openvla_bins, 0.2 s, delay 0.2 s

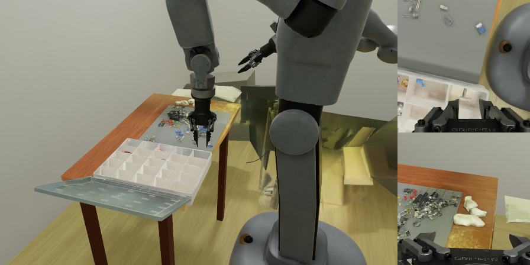R 176 -286 1418, -80 46 38, 11 -50 86, 102. L 12 40 1069, 0 87 50, 100 4 -7, 29. Camera 648, 0 -87 -50

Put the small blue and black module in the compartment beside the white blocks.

128 128 128 128 128 128 255 131 124 141 129 116 120 69
